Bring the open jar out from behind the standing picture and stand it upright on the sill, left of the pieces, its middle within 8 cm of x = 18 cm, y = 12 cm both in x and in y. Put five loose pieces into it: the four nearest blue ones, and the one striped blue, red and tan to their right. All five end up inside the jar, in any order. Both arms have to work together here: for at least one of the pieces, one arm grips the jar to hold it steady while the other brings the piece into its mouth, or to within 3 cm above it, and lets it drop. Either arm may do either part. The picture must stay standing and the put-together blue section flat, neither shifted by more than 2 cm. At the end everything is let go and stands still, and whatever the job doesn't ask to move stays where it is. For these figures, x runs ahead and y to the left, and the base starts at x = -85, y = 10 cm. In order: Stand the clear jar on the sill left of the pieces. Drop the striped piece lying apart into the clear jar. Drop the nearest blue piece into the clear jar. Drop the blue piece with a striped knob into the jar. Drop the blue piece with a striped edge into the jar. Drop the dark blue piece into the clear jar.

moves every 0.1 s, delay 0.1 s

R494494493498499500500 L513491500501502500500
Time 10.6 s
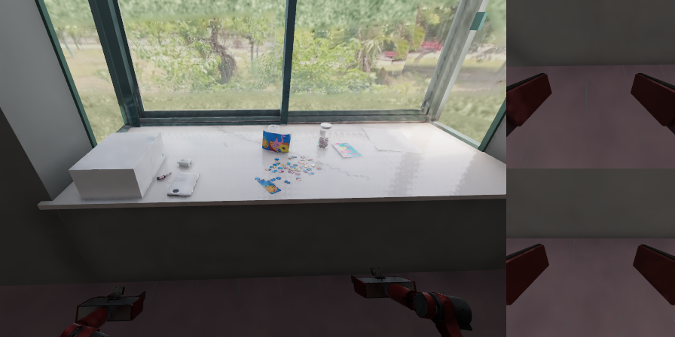C532 R603701384498570571600501503092e609659253 L393705373498567574600502502092e391661239 E500532

R492486487497499500500 L526482502503504499500
R485479480496499499500 L539473502505507498500
R480475474495499499500 L550465502505509498500
R479473473495498500500 L554463503505509498495
R479474473494498499500 L553463503506509498495
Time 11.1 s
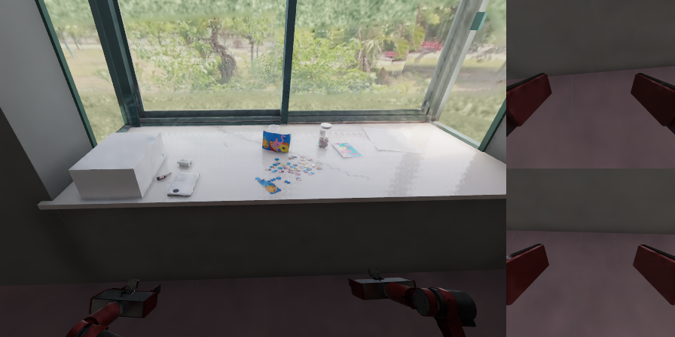C532 R595691374497576565600500505092e606659252 L411692373508563578600499490090e395661239 E500532

R479473473494498499500 L553463502506509498500
R478473473494498500500 L553463502506508498500
R478473473494499499500 L553463502506508498500
R478473473494498499500 L555463502506509498500
R477473473494498500500 L553463502506509498495
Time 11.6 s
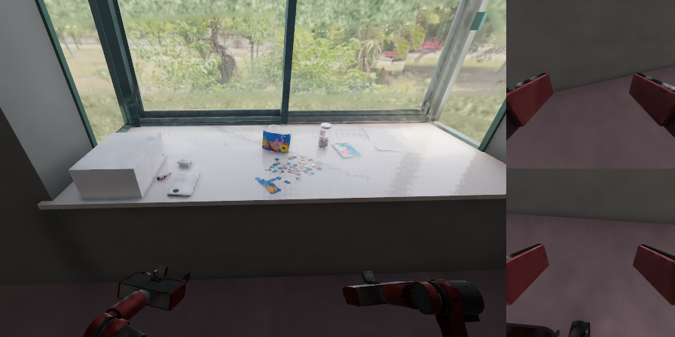C532 R580676356495585553600499510092e598659255 L443671373525553581596498472088e405661243 E500532

R478473473495498500500 L553462502506509498495
R477473473495498499500 L554462502506509498500
R477473473494498499500 L554462502506509498500
R477473473494498500500 L555462502506509498500
R477473474494498500500 L553462502506509498500
